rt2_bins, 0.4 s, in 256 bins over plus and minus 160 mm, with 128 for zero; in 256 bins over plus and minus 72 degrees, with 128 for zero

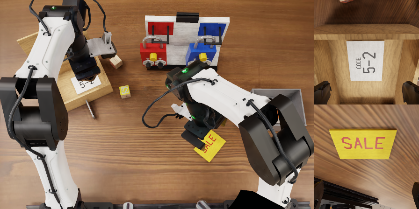R 209 -125 77, -31 -33 -89, 74 -67 -1, 90. L 418 236 96, 1 1 -100, -91 -41 -1, 71. Camera 12 24 910, 33 0 -94, -2 -100 -1

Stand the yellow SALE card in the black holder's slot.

0 124 128 121 128 129 128 0 128 128 128 128 128 128 54
